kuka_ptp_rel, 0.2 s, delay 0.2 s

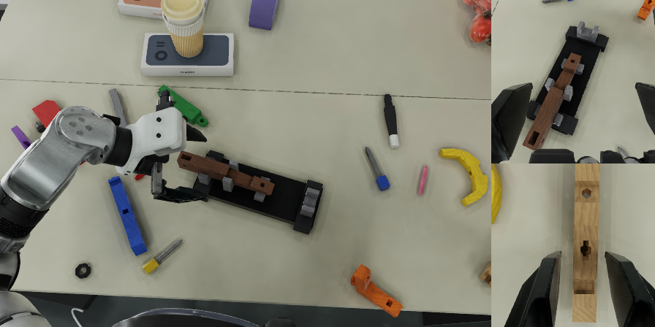R joints -16 -64 -17 25 90 68 -38, 263 -412 46, 41 -28 -87, -60 -80 -2, 31. L joints -44 60 -17 -15 -36 44 -63, 285 76 158, 16 -79 -60, -98 -19 -1, 81. Camera 62 -18 683, 41 6 -91, 14 -99 0

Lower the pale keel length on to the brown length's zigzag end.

R: PTP_REL {A1 -0.02, A2 -0.06, A3 0.11, A4 0.03, A5 0.05, A6 -0.09, A7 0.01}
R: GRIP(31.9)
